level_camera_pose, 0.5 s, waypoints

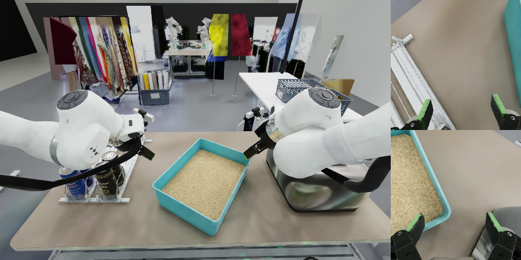R 229 445 534, -17 86 48, 83 -13 54, 86. L -198 449 529, 20 86 48, 84 10 -53, 87. Camera 566, 0 54 84, 100 0 0
R557611384483586548583487554086 L451612382520586548584510447087

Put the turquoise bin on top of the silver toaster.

R554608378493589545597496525075 L458608378524586545585504448076
